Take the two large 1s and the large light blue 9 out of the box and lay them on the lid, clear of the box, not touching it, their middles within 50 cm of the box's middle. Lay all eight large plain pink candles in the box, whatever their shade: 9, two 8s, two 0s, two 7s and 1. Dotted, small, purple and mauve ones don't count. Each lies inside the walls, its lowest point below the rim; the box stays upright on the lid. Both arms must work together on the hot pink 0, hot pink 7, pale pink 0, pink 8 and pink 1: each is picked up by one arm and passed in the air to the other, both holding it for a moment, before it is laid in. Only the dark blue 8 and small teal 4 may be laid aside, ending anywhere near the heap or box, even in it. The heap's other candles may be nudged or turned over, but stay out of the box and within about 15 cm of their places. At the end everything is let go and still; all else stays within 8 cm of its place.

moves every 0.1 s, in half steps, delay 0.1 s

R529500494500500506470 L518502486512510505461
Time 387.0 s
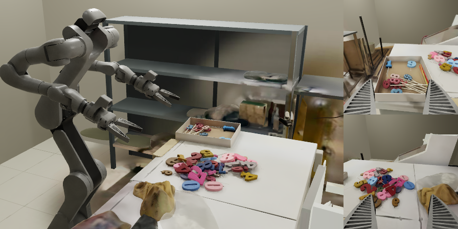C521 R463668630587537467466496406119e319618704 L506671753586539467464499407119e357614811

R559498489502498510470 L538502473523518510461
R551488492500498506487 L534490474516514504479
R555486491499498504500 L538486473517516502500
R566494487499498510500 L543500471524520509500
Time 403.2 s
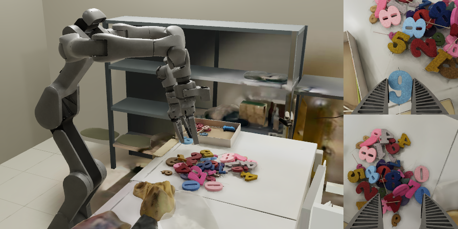C521 R526668619522598496498496400089e437581608 L518696682528594481433505426053e504575772

L478524477e495484452
L488518478
L494510486
L498514493e495484473
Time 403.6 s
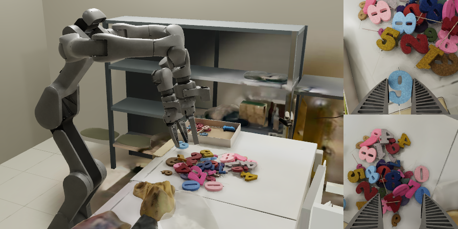C521 R526668619522598496498496400089e437581608 L514700678527594481432505427053e504573764

L500520497e493478469
L507508490
L507508493
L503512497e492480473
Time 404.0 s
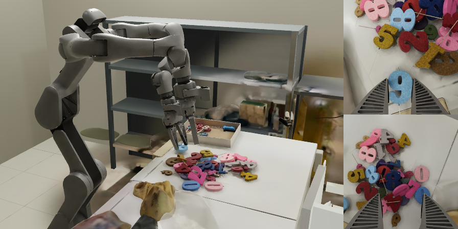C521 R526668619522598496498496400089e437581608 L513703678527594481432505427053e503570760

L503514497e489474468
L508502488
L507504493
L503506497500500500514e494490483
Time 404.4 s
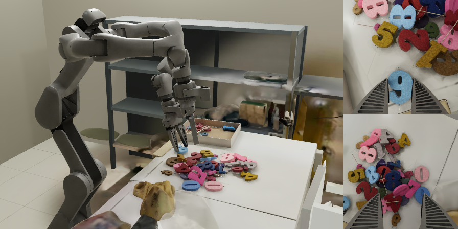C521 R526668619522598496498496400089e437581608 L513706678527594481432505427053e501568757

L503504497500500500513e494488483
L505496494500500497509
L504498496
hold
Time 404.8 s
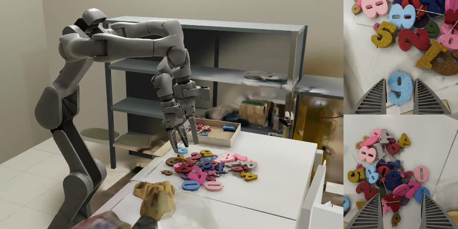C521 R526668619522598496498496400089e437581608 L513706678527594481431506427064e501566755

hold
hold
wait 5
L501484501
L500468500
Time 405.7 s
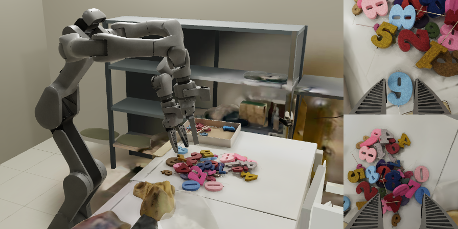C521 R526668619522598496498496400089e437581608 L514706678528594482432506427064e500565755

L500442500
L499426501e482430511
L518436522501496501500e481428518
L537448539501494501500
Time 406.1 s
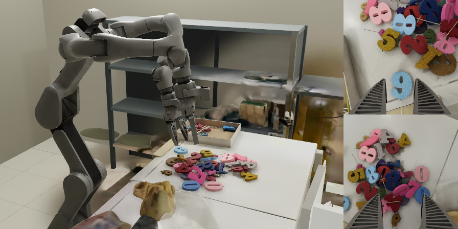C521 R526668619522598496498496400089e437581608 L514696679527595482433506426064e499558757

L528470531
L527484536501494501500
L533492549503492506500e495478523
L539492558503490506500e494478527
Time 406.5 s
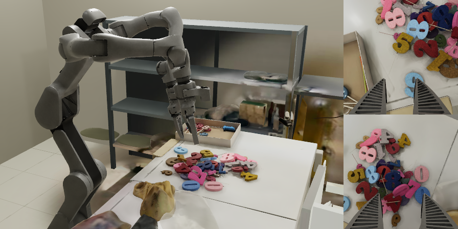C521 R526668619522598496498496400089e437581608 L520691687527595485436506423064e498552762

L549484553503490503500
L545488555504490504500
L544490556504490504500
L544492556503490503500
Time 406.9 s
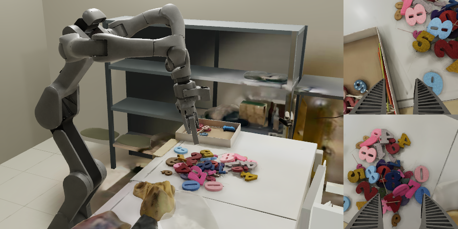C521 R526668619522598496498496400089e437581608 L529689698525596490442507419064e497549768

L544494556502488504500
L544494556503488506500
L542494558504490504500
L542494558503490503500
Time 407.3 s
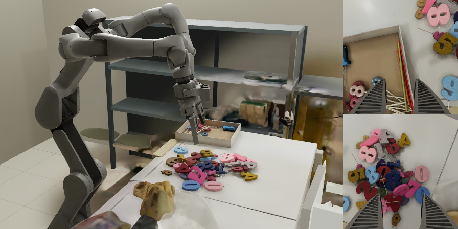C521 R526668619522598496498496400089e437581608 L538688710523597495449508415064e497548773

L542496555503490503500
L544498556504490504500
L544498559504490504500
L542500558504490504500
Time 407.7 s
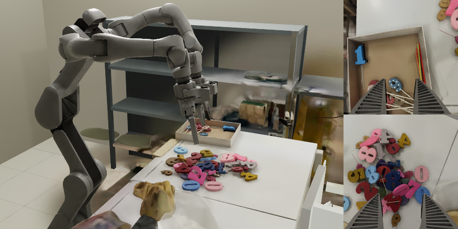C521 R526668619522598496498496400089e437581608 L548687722522598499455509411064e497549776

L541502556504488504500
L539504558504488504500
L538506559504490504500e508520515
L534510555503490503500e509524514
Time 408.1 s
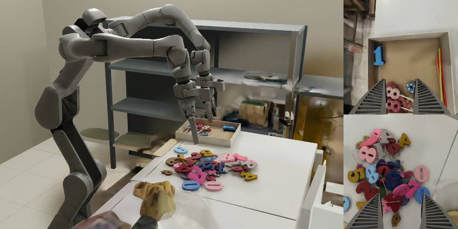C521 R526668619522598496498496400089e437581608 L557687733520598504462511408064e498550777

L531514552503492503500
L526512543503494503500
L521510536503496503500
L511508521
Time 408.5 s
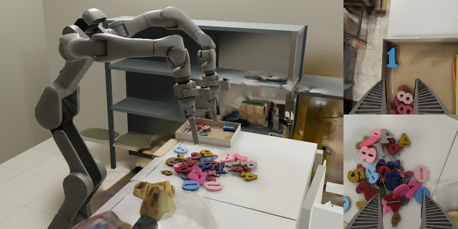C521 R526668619522598496498496400089e437581608 L563688741518598506468512406064e499554778

L506514514
L503520511503500500500
L503520511
L505518510
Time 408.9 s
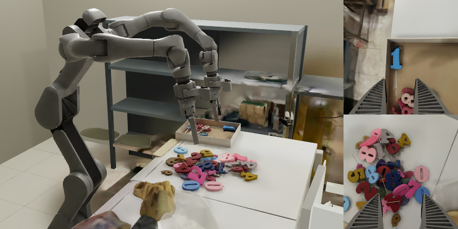C521 R526668619522598496498496400089e437581608 L565690744518598507469513406064e500556777

L506516508
L503514508501500501500
L503514508e506518503
L502514507e506520505
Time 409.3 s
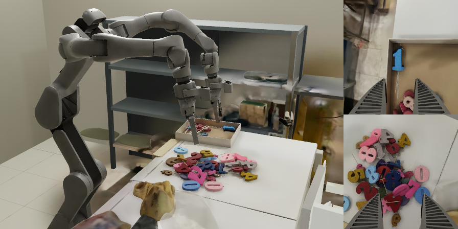C521 R526668619522598496498496400089e437581608 L567692745518598508470513406064e500557777

L498514511
L498510509
L497504506
L497504503
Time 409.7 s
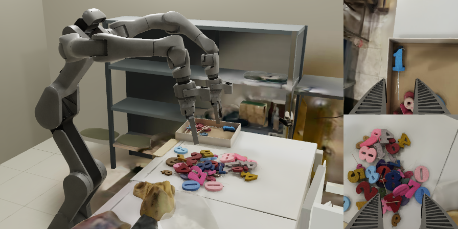C521 R526668619522598496498496400089e437581608 L567694746518598508470513406064e501559777

L497502503
hold
L497502503
L497502503
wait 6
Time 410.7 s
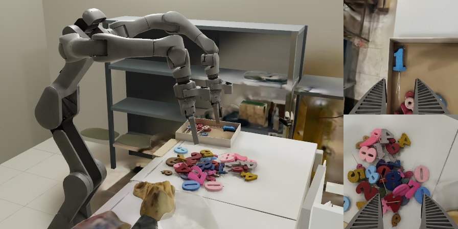C521 R526668619522598496498496400089e437581608 L567694746518598508469514406064e501559778

L500506500501500501495
L500510503500500500495
L500512503500500500492
L501510501500498500492
L504510501500498500492
